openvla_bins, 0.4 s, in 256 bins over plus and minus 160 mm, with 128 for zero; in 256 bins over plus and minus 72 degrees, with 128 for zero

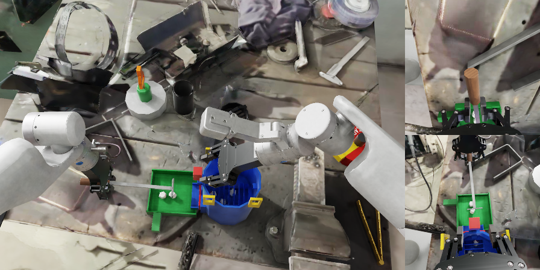R 13 67 734, -71 29 65, 6 -89 46, 41. L -216 109 841, 13 47 87, 6 -88 47, 15. Camera 879, 0 -46 -89

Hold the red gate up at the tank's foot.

120 132 136 128 128 128 143 128 128 128 128 128 128 0
